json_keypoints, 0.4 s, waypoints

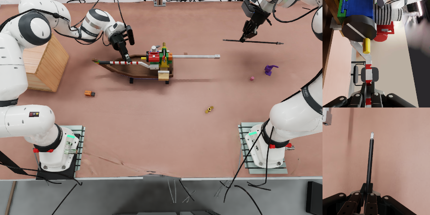R 520 -458 159, -28 31 -91, 95 -4 -30, 8. L 378 165 178, -88 -47 1, 2 -1 100, 12. Camera -225 8 1027, 37 -1 -93, -2 -100 0
{"right": {"points": [553.5, -495.5, 268.1, 507.0, -457.2, 163.3, 533.6, -458.2, 154.9]}, "left": {"points": [483.8, 220.5, 175.9, 378.0, 164.4, 193.6, 377.3, 164.6, 161.6]}}

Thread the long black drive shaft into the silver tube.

{"right": {"points": [509.8, -513.4, 278.8, 448.8, -478.9, 180.8, 466.6, -479.2, 171.7]}, "left": {"points": [484.0, 220.5, 175.8, 378.0, 164.5, 187.6, 377.6, 164.6, 167.7]}}
